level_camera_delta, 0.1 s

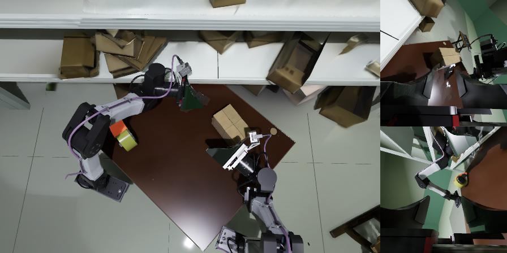R 70 821 167, -75 -8 66, 10 97 24, 87. L 31 881 373, 98 19 -1, 11 -62 -78, 58. Camera 1039, 0 96 29, 100 0 0

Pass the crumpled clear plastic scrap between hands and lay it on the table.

R500500500500500500501 L509453482489486479493
